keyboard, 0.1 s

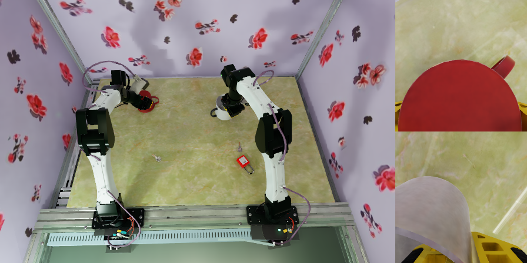R 144 836 586, -2 100 5, 46 6 -88, 9. L -274 885 708, 38 78 50, 80 -1 -60, 79. Camera 947, 0 86 51, 100 0 0

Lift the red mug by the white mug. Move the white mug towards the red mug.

R> a8 s3 q7 x9 L> x19
